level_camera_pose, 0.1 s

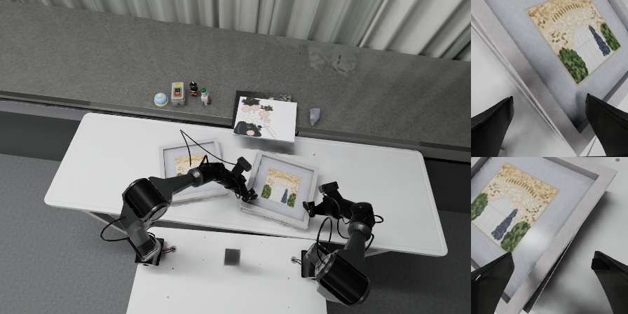R 321 904 289, -29 82 50, 94 16 30, 85. L 69 925 345, 57 82 7, 54 -31 -78, 85. Camera 1001, 2 89 46, 100 -2 0
R580726322471582550594516530085 L517731336557582507554469422085

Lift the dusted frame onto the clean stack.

R575726320461579547591526532085 L519726339559579515554475419085
